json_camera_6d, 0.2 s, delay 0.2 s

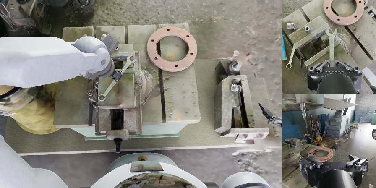R 459 10 724, -43 -74 52, 90 -42 14, 102. L -97 -71 842, 14 11 98, 84 51 -18, 15. Camera 966, 0 -33 -94
{"right": {"position": [0.459, 0.010, 0.724], "rotation": [-0.112, -0.529, -0.841, 0.896, -0.420, 0.145], "gripper": 0.102}, "left": {"position": [-0.097, -0.071, 0.842], "rotation": [0.522, -0.853, 0.019, 0.841, 0.511, -0.179], "gripper": 0.015}}

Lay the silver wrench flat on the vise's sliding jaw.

{"right": {"position": [0.459, 0.010, 0.724], "rotation": [-0.112, -0.529, -0.841, 0.896, -0.420, 0.145], "gripper": 0.102}, "left": {"position": [-0.100, -0.062, 0.862], "rotation": [0.521, -0.854, 0.024, 0.842, 0.509, -0.178], "gripper": 0.032}}
